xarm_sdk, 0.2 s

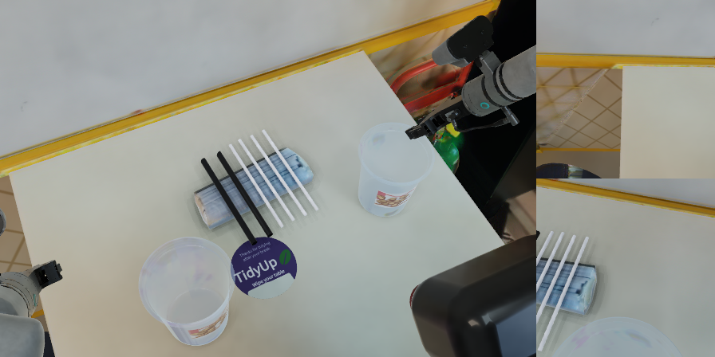R 449 -252 168, 41 24 -88, 36 -93 -9, 31. L 396 394 267, 57 2 -82, 3 -100 0, 19. Camera 7 233 973, 48 -22 -85, -41 -91 0
right.set_servo_cartesian([449.1, -252.4, 167.8, -174.4, -28.0, 18.7])
right.set_gripper_position(414)
left.set_servo_cartesian([396.2, 394.3, 267.4, -179.9, -35.0, 1.5])
left.set_gripper_position(248)

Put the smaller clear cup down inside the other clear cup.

right.set_servo_cartesian([449.2, -251.2, 160.0, -174.3, -27.9, 18.6])
right.set_gripper_position(419)
left.set_servo_cartesian([396.2, 394.2, 267.5, -179.9, -35.0, 1.5])
left.set_gripper_position(262)
